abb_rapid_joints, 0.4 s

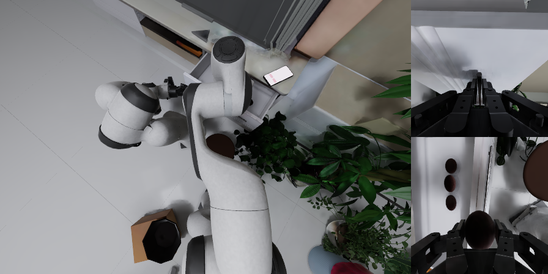R joints -52 -10 -15 -108 -12 113 77, 238 278 294, 23 19 -96, -72 -63 -30, 41. L joints -35 26 -107 -162 -42 90 8, 127 475 101, 96 -26 -3, 3 2 100, 8. Camera 33 -1 825, 9 22 -97, 94 -33 1
T_ROB_R: MoveAbsJ [-51.6,-10.1,-14.7,-108.1,-12.1,113.0,77.0], vmax, fine, tool0;
T_ROB_R: g_MoveTo 40.8;
T_ROB_L: MoveAbsJ [-35.2,25.9,-107.4,-161.7,-42.4,90.5,7.8], vmax, fine, tool0;
T_ROB_L: g_MoveTo 7.6;

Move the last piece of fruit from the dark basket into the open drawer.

T_ROB_R: MoveAbsJ [-54.8,21.3,-15.3,-74.6,-2.8,108.2,78.3], vmax, fine, tool0;
T_ROB_L: MoveAbsJ [-35.5,25.7,-107.0,-161.9,-41.7,89.9,8.2], vmax, fine, tool0;
T_ROB_L: g_MoveTo 0.1;
